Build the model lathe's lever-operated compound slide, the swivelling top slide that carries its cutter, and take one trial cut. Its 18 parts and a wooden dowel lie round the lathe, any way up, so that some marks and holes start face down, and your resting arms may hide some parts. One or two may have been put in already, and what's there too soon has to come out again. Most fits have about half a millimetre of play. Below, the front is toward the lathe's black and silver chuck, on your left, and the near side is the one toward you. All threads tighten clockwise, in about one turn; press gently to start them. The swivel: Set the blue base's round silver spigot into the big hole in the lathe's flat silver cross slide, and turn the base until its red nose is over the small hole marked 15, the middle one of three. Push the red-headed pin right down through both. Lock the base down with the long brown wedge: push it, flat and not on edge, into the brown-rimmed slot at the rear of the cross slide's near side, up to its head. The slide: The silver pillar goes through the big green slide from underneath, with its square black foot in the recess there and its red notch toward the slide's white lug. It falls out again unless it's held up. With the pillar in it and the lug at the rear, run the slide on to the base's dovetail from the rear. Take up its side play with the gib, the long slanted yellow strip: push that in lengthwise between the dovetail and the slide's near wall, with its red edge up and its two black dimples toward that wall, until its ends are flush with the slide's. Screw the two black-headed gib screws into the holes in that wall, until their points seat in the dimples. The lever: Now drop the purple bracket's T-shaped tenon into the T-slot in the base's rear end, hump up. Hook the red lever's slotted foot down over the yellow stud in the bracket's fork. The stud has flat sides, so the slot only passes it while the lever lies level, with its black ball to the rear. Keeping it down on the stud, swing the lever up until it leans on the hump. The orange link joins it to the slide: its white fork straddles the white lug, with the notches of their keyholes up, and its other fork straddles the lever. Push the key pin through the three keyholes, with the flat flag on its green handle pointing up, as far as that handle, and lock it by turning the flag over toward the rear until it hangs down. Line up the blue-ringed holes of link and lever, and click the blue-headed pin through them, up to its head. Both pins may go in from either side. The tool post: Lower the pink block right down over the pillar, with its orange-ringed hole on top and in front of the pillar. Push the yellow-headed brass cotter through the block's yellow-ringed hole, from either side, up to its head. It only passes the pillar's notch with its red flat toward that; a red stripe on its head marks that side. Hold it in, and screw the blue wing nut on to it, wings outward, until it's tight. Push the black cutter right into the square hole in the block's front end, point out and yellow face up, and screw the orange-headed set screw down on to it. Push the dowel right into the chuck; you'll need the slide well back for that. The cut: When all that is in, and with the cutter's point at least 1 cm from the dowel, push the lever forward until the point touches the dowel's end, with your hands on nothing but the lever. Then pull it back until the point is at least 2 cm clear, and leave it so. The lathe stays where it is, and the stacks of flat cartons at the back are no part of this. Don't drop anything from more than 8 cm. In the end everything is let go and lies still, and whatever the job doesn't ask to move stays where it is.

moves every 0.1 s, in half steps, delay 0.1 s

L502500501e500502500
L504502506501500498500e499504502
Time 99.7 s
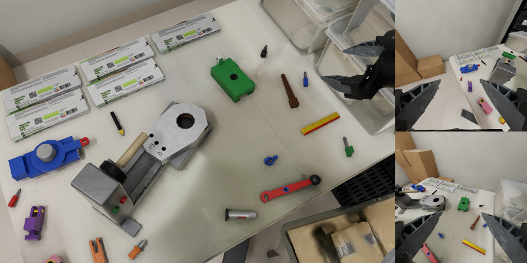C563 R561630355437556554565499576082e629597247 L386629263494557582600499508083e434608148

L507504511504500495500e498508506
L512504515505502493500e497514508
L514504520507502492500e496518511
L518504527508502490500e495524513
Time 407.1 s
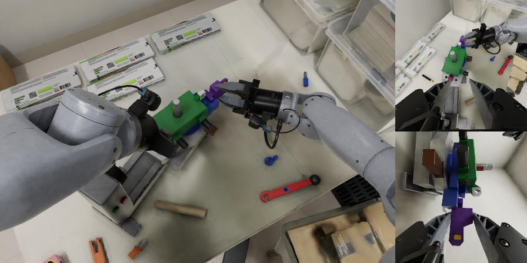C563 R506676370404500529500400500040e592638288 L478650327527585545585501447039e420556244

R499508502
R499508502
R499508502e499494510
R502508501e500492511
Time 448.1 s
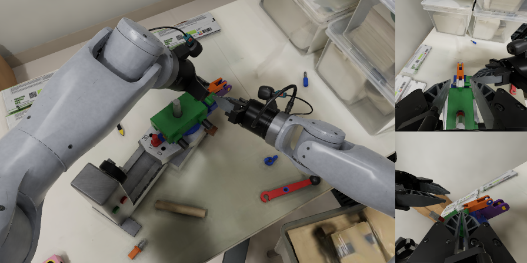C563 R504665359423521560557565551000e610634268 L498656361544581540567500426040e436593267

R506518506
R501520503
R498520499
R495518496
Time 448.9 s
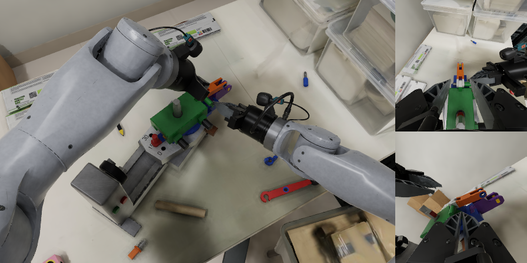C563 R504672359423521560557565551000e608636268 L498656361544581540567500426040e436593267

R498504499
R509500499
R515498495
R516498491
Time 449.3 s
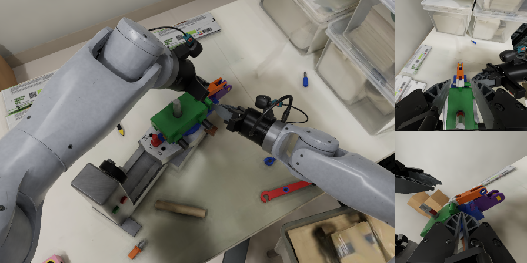C563 R504672358423521560557565551000e608636267 L498656361544581540567500426040e436593267

R513498492
R511498493
R510496495
R510496495
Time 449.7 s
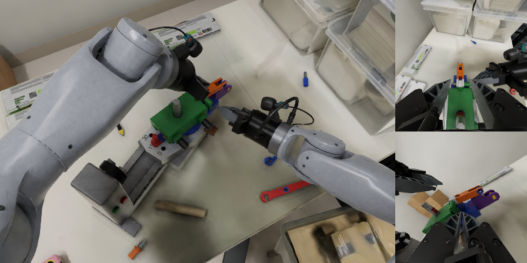C563 R507672357423521560557565551000e610634266 L498656361544581540567500426040e436593267

R510498495
R508498496
R503498497
hold
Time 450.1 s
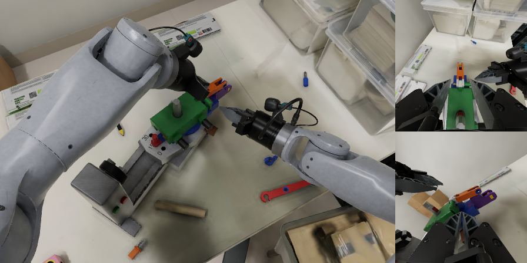C563 R509672356423521560557565551000e611633265 L498656361544581540567500426040e436593267

hold
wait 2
R515496488496500499500
R529494478494504498500
R537500473484512497535
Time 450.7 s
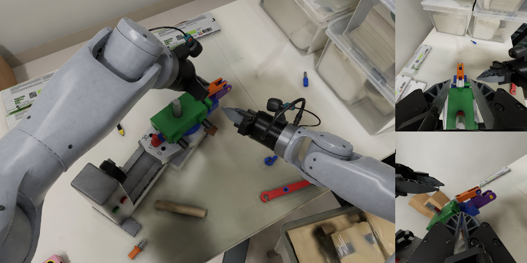C563 R510670355423521560557566550000e613631264 L498656361544581540567500426040e436593267

R536508470472518495535
R532508469470520494521
R530508470470520494500
R530510470470520496500
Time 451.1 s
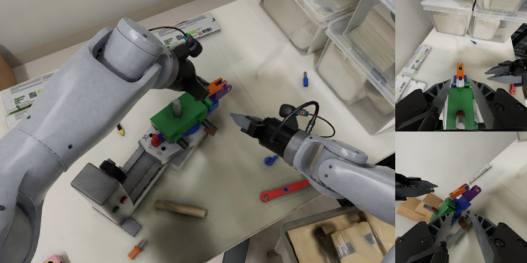C563 R518671350433536565565571528035e618626259 L498656361544581540567500426040e436593267

R530508470472520496500
R530508470472520496500
R529508472470520496500
R531508473470522496500e497506471
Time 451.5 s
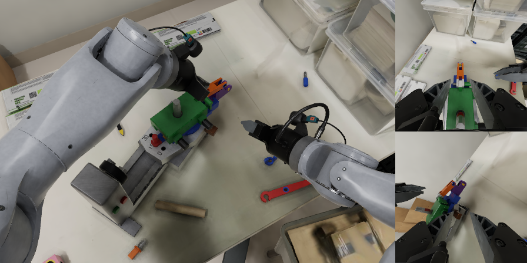C563 R525673344445552565570572502035e620624254 L498656361544581540567500426040e436593267

R530508474472522495500e495510473
R528508474472522496500
R529506476472522496500
R529506476473520497500
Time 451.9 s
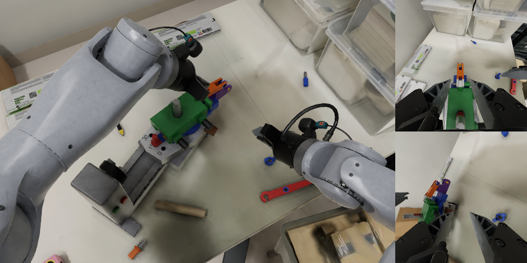C563 R531676339457568559570566475035e619625250 L498656361544581540567500426040e436593267

R529504476473520497500
R531506477472522496500
R528504480473522497500
R528504480474522495500
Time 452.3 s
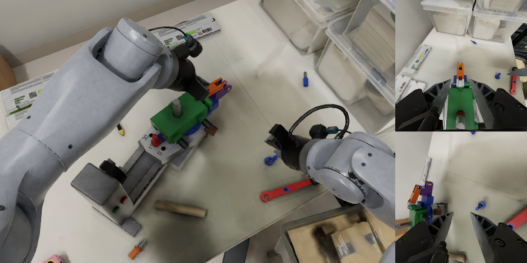C563 R538678333468581549566556450035e618626250 L498656361544581540567500426040e436593267

R528504480474522495500
R526504481473522497500
R527504482473520497500
R529506483472522495500
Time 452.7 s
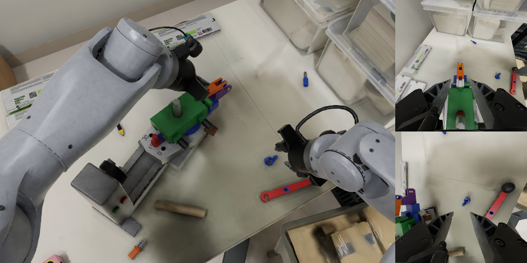C563 R544680327478591535558541430035e617627253 L498656361544581540567500426040e436593267

R532508481472522495500e511478536
R529508483473520497500e518468538
R538512482473520493500
R535514478471522492500
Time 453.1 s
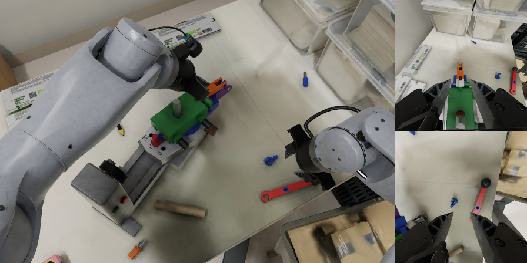C563 R550682322484597518546523414035e619624259 L498656361544581540567500426040e436593267

R527512484474520495500e510472531
R518508491484512497500e515462529
R518512496491506495500
R513516494492504497500
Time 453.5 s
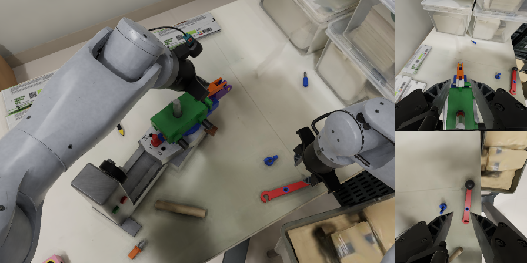C563 R554684318488599504536508407035e621620264 L498656361544581540567500426040e436593267

R509518493494504498500e510472514
R506514494494504498500e512464519
R513514494495502496500
R510514495496502499500
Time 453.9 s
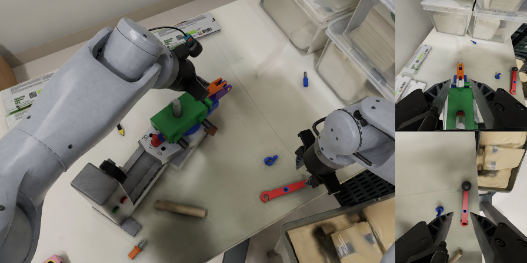C563 R556686318489599501534504406035e622615266 L498656361544581540567500426040e436593267

R506514494494504498500e505482510
R505512493494504498500e505480515
R510508497
R505506498
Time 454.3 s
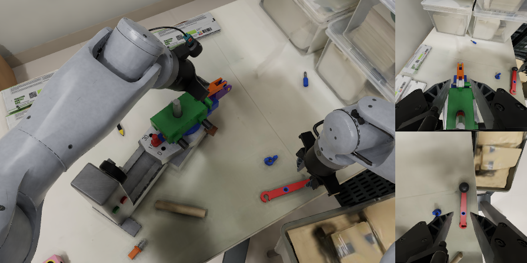C563 R557688317490599498532501405035e623613268 L498656361544581540567500426040e436593267

R503504499
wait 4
R499520497
R497536497499500502500
R497526497
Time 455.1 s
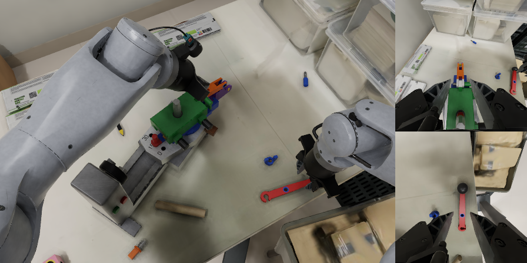C563 R557691316490599498532501405035e622613268 L498656361544581540567500426040e436593267

R498522499
R497524503
R497522501
R497518501
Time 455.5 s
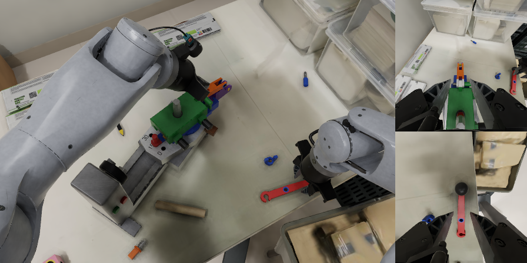C563 R557696315490599497532500405035e622615268 L498656361544581540567500426040e436593267

R497514501
R497512501499498502500
R499506504
R499506502
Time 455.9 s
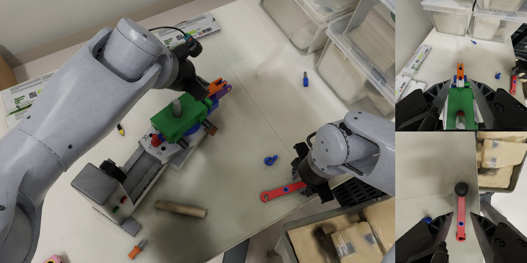C563 R556699315489599497532500405035e621616268 L498656361544581540567500426040e436593267

R497510501e496514492
R497512501e494516492
R498508499
R500504500500502500465
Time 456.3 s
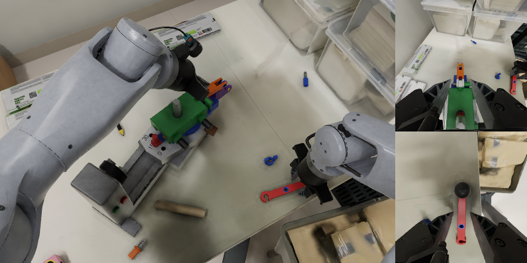C563 R556701316489599497532501405035e621618268 L498656361544581540567500426040e436593267

R499502502500500500465
R499500502500500500479
R500500500500500500484
R500500500500500500484
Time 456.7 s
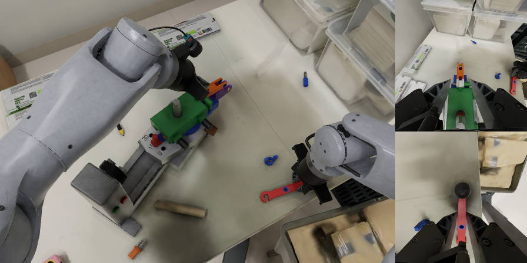C563 R556701316489599497532501405017e620618267 L498656361544581540567500426040e436593267

R500500500500500500484
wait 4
R499478502
R499456502
R492446523513496506490
R487448542521494512490
R484460552526494517490
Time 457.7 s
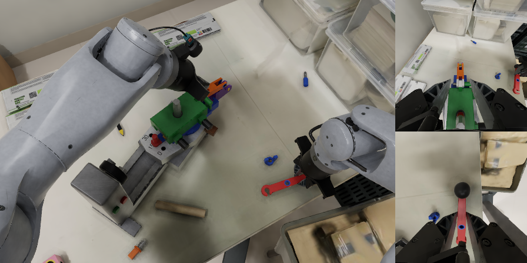C563 R555693319486599502533506406017e621617266 L498656361544581540567500426040e436593267

R481470559529492519490
R481478559531492519490
R481478561531492521490e488534462
R483480562529494521490e485536465
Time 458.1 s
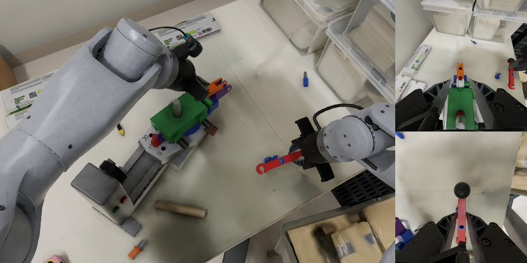C563 R551687331472594522538531413017e621619260 L498656361544581540567500426040e436593267

R481480567531494521490
R480480569531494521490
R483482566531494519490
R483484566531492519490
